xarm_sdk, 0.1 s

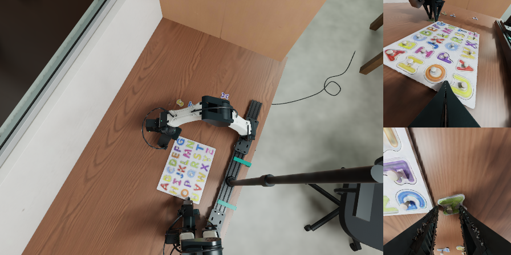R 373 -111 16, 0 -1 -100, 100 -4 0, 37. L 155 165 19, 34 -81 -47, -89 -45 13, 0. Camera 166 119 1115, 11 -27 -96, -92 -39 0
right.set_servo_cartesian([372.9, -111.4, 16.3, -179.8, 0.6, 87.7])
right.set_gripper_position(340)
left.set_servo_cartesian([154.7, 165.0, 18.9, 164.2, -60.7, -49.4])
left.set_gripper_position(0)

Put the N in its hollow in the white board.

right.set_servo_cartesian([374.6, -110.1, 19.9, -180.2, 0.3, 87.9])
left.set_servo_cartesian([148.1, 173.5, 1.2, 166.3, -53.7, -51.7])
